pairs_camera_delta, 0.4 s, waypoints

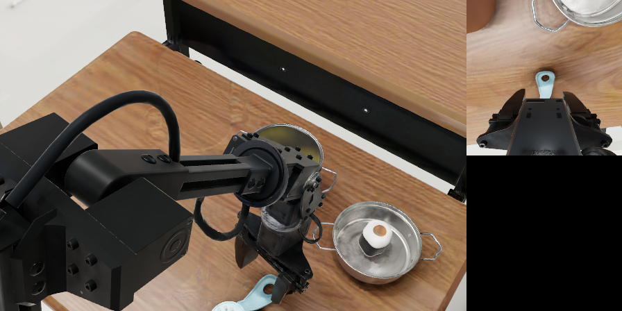R 34 126 621, -12 70 70, 66 58 -47, 46. Camera 613, 0 -62 -78

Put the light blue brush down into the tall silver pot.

position x=-1 y=+21 z=+26 rotation rx=+0.3 ry=-1.0 rz=+0.2 grip=+1
